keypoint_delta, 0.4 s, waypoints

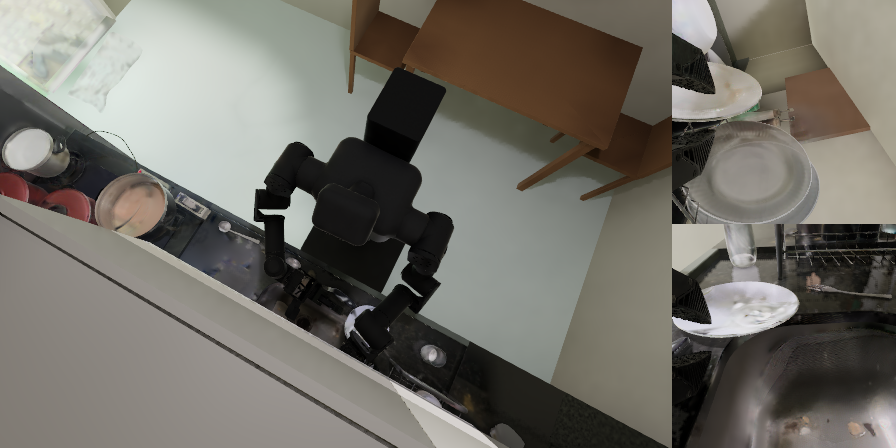R 19 1315 -35, 68 58 -45, -49 82 30, 27. L 173 1073 -355, 50 1 -86, -84 22 -49, 35. Camera 1357, 0 97 25, 100 0 0

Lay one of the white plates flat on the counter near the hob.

R538517472502503505507496502 L522501454510497504501497502
